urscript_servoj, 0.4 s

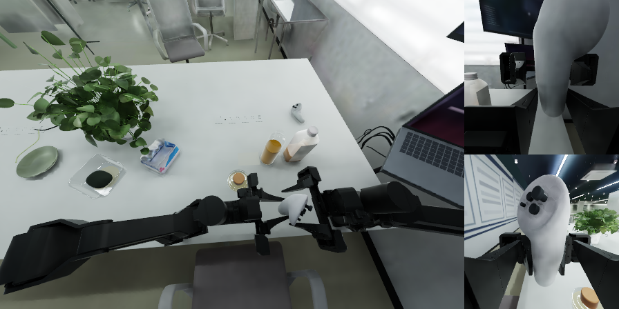R joints 74 31 13 24 -16 1, 31 -29 254, 0 100 10, 100 0 1, 70. L joints -80 60 13 51 10 -1, 32 -27 226, 1 -100 9, -100 -1 0, 31. Camera -1 114 603, 46 -3 -88, -7 -100 0
servoj([1.2897, 0.5364, 0.2251, 0.4143, -0.2752, 0.0234]) # right
rq_move(47) # right
servoj([-1.3897, 1.0390, 0.2334, 0.8946, 0.1748, -0.0159]) # left
rq_move(164) # left

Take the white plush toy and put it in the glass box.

servoj([1.2542, 0.2664, 0.3389, 0.0374, -0.2653, 0.0292]) # right
servoj([-1.3505, 0.7143, 0.2848, 0.5166, 0.2117, -0.0187]) # left
rq_move(255) # left
